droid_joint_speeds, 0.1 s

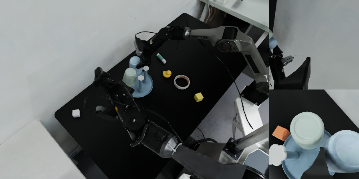R joints 18 138 -116 29 43 -54, 545 -44 138, 38 46 -80, 80 -59 4, 62. L joints 5 79 -58 -90 25 -28, 429 230 386, 90 -36 -25, 40 44 81, 100. Camera 136 430 885, 35 -38 -86, -74 -67 0

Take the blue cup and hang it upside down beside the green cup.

[0.00, 0.01, 0.06, 0.06, -0.09, -0.06, 0.52, 0.00, 0.00, 0.00, 0.00, 0.00, 0.00, 0.00]
